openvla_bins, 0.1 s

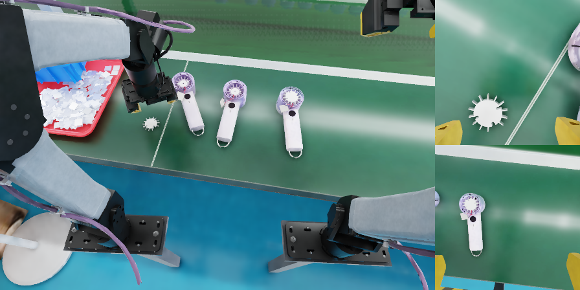R 292 -182 378, 4 5 100, 100 3 -4, 93. L -168 -109 631, -9 28 96, 94 -30 18, 67. Camera 549, -2 -51 -86

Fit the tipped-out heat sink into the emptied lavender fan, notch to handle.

128 128 128 128 128 128 255 126 129 129 126 128 128 185
